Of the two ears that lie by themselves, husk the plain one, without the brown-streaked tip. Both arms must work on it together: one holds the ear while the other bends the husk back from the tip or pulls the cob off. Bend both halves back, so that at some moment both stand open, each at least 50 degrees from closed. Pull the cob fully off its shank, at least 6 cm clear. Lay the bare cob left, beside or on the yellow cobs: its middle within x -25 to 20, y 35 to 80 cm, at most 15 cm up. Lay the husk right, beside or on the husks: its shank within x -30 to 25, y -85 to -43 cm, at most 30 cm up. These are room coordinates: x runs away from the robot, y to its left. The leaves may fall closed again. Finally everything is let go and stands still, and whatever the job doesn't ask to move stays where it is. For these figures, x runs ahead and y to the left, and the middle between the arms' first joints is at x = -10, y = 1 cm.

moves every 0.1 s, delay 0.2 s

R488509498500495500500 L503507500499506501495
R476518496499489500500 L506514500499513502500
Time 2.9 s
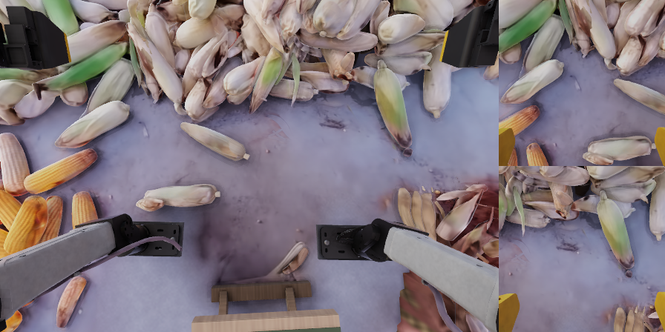C577 R580563303503588548600498497094 L422566305498589546600503499094

R473519496500488499500 L507517500499515502500
R470517495501486499500 L510516499500519501495
R468518495501485499500 L513514498501521501495
R471517495501486499500 L512512498501520501500
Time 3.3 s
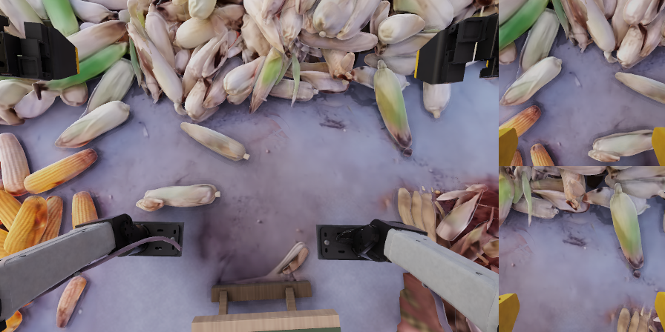C577 R574570302498589546600499507094 L423571305500591542599504490089

R470519495501486499494 L512513499501520501495
R468521494501485499494 L513514500501521501495
R470519494501486500500 L512513499501520500500
R471520495501486500500 L513513499501521500495
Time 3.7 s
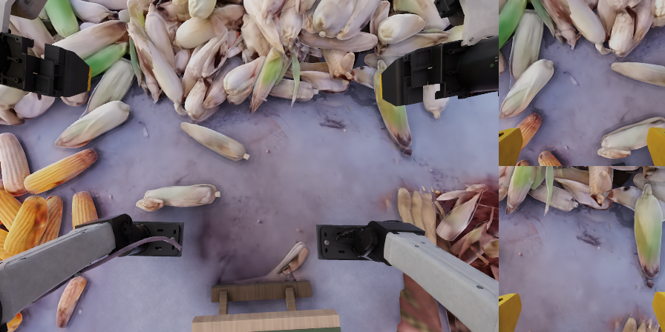C577 R564577301492589544597498522090 L425577305506592540596506472083

R468521495501485500500 L514515500501522500495
R469520494500486500500 L513514500501521500500
R469521494500486500500 L513515500501521500495
R468522495501486500500 L513517501501522500495
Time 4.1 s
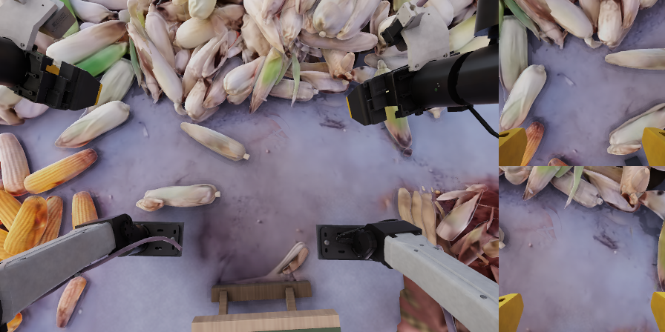C577 R554585299485590541593498537089 L428582304512593536589506455077

R471521494501487500500 L513516501500520500500
R471521493500487500495 L514517501500521499494
R469522494501487500495 L515519501500522499494
R471522495500488500500 L514518501499521499500
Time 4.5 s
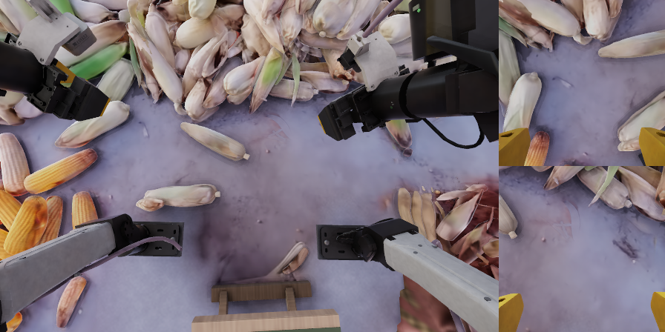C577 R544593298480590538586498551087 L430587303516593532580507440072

R472525494499488499500 L515519501499522499495
R470528495499488499500 L515519501499522499495
R472527495499488499500 L515518500500521499500
R473528494498488499500 L514518501500521499495
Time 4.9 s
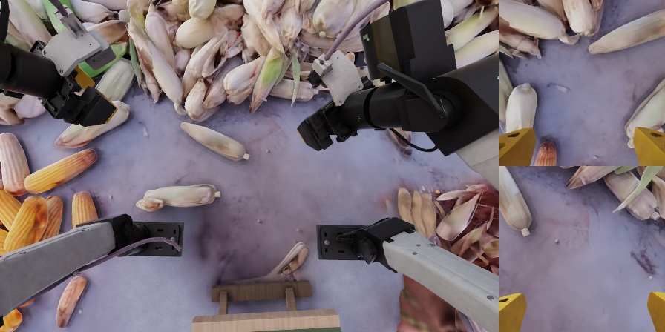C577 R534601297474590535578498562084 L432593303520594526567507426064

R472529495499488499500 L514519500500522499495
R473527494499489499500 L514519500499520499500
R473529493498489499495 L515519500499521499495
R471529494499489499495 L515519500499521499495
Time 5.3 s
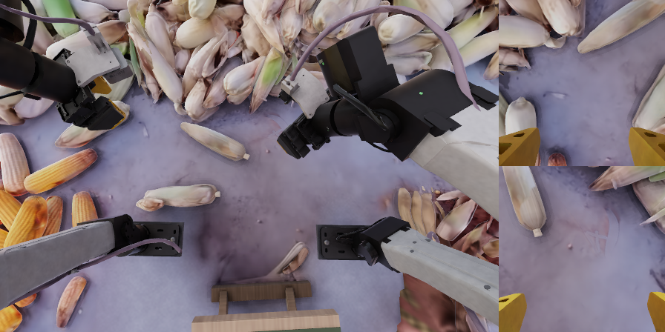C577 R525610296471591531570498572084 L434599303523595520551506414059

R473528494498489499500 L513519500499520499500
R474530493498490499500 L513519499499520499495
R473531494499490500500 L513520499499521499495
R475529492498491500500 L513519499499520499500
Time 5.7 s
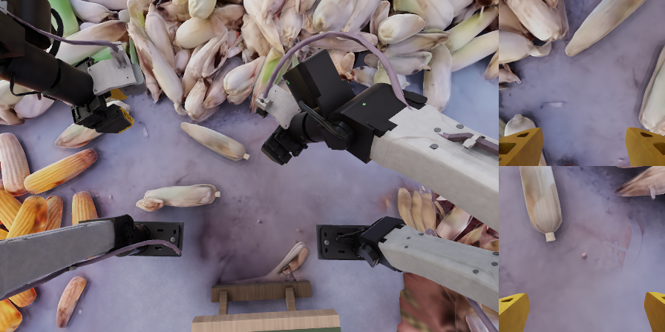C577 R516619295469591527561498579079 L437605303524596513534504406054

R476531491497491499500 L513520499499520499494
R475530493498492500500 L512519499499520500494
R476530493498492500500 L511519498498519500500
R485522492498494500500 L508514498499514500500
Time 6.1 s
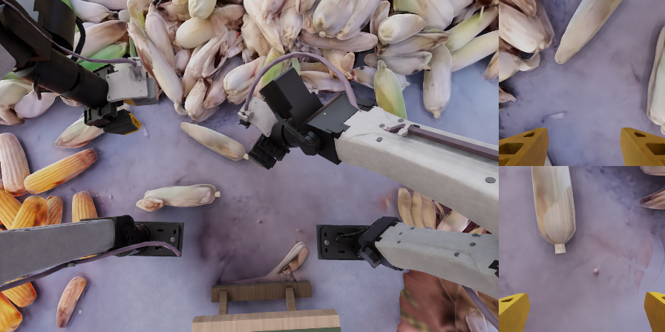C577 R507628294467591524554498584079 L440611303525597507516503401046

R488518493498496500500 L506512498499512500495
R488516495499497501500 L506511499500511500495
R488517495499497501500 L506511499499510500500
R490516494 L506511498499509500500
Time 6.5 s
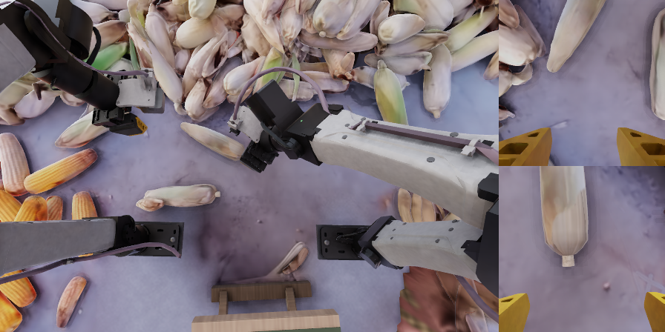C577 R502635294466592522550498586079 L442614302525597502502502400042

R492513494 L505509498499508500500
R492511495 L504509498499507500500
R493511496 L504508499499506500500
R493511496498499500500 L504508499499506500500
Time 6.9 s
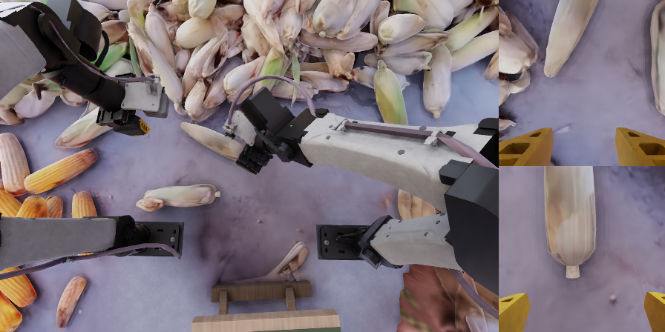C577 R500639294466591521548498588079 L443616302525597500495501400041

R493511496 L505508499499506499500
R493508497 L504507499499505499500
R494503498 L504506498499504499500
R495501498 L504505498499503499500
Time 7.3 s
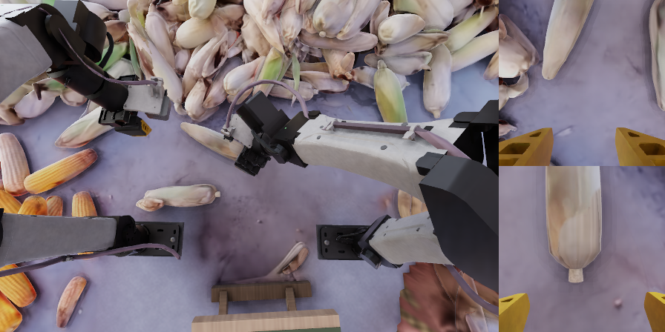C577 R499642293466592520547499588079 L443618302524597498491500400041

R495500499 L503505498
R495500499 L503504499
R495500499 L503504499
R495501499 L503503499
